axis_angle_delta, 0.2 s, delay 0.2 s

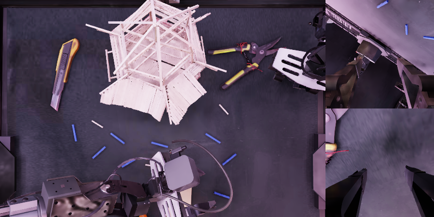R 225 -299 53, 0 0 -100, -37 -93 0, 43. L -11 -88 130, -4 -86 -51, 81 27 -52, 57. Camera 146 -8 698, 2 1 -100, -1 -100 -1

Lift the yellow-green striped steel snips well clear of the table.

right position: 1.1 4.6 0.6; rotation: 0.00 -0.01 -1.00 16.0; gripper: 4.2
left position: 0.0 0.0 0.0
